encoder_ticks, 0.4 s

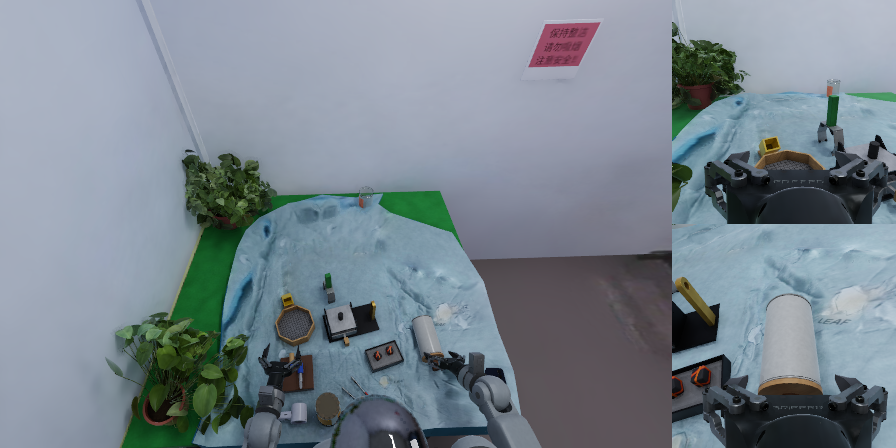R joints -99 49 42 117 57 -40 2, 411 -324 73, 69 23 -68, 7 -96 -26, 102. L joints 108 -73 -35 -129 -16 14 -2, 430 233 181, 96 -11 -25, -12 -99 0, 102. Camera -54 47 1345, 67 -1 -75, -5 -100 -2
926,2606,2522,3375,2694,1589,2073,102,3279,1218,1646,583,1861,2205,2022,102

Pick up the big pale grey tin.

1015,2575,2405,3309,2722,1641,2124,102,3281,1243,1656,583,1844,2198,1998,102
